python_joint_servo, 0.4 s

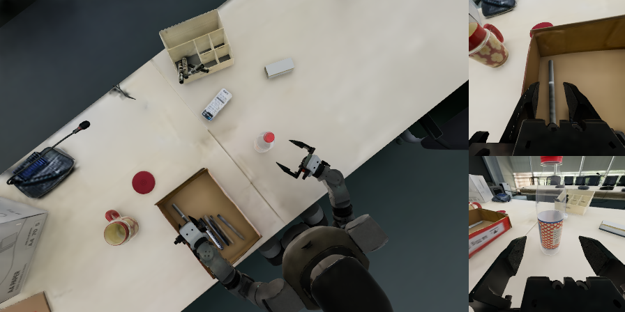R joints 8 3 -16 -43 -1 33 40, 279 -140 118, 92 36 -16, 36 -93 -1, 82. L joints -12 33 19 -32 -19 80 -4, 304 283 60, 74 18 -64, 5 -98 -21, 37. Camera 345 27 901, 4 -3 -100, -62 -79 0
right.servo_j([0.131, 0.047, -0.275, -0.749, -0.024, 0.582, 0.698])
right.gripper.move(0.082)
left.servo_j([-0.208, 0.571, 0.334, -0.555, -0.330, 1.389, -0.063])
left.gripper.move(0.037)

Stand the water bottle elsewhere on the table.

right.servo_j([0.046, 0.049, -0.242, -0.673, -0.057, 0.579, 0.660])
left.servo_j([-0.258, 0.570, 0.287, -0.461, -0.321, 1.402, -0.043])
left.gripper.move(0.036)
